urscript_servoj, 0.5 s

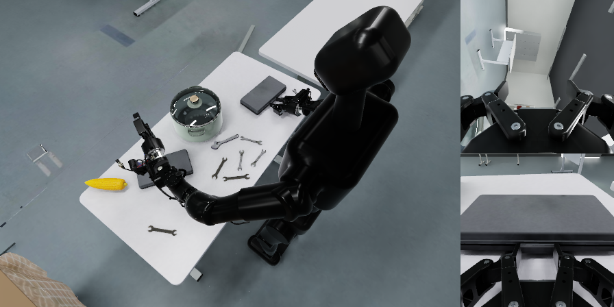R joints 8 -34 29 70 -114 -31 -19, 411 -355 15, 92 -3 -40, -3 -100 0, 48. L joints -49 21 -34 -37 17 -22 -28, 633 261 287, 92 -36 12, -5 18 98, 87. Camera -53 507 1113, 34 -37 -86, -75 -66 -1
servoj([0.1454, -0.5911, 0.5010, 1.2140, -1.9833, -0.5353, -0.3336]) # right
rq_move(116) # right
servoj([-0.8565, 0.3740, -0.5863, -0.6376, 0.3011, -0.3862, -0.4850]) # left
rq_move(0) # left

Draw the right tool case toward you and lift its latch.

servoj([-0.0769, -0.6690, 0.5515, 1.3681, -2.1543, -0.6096, -0.3059]) # right
rq_move(243) # right
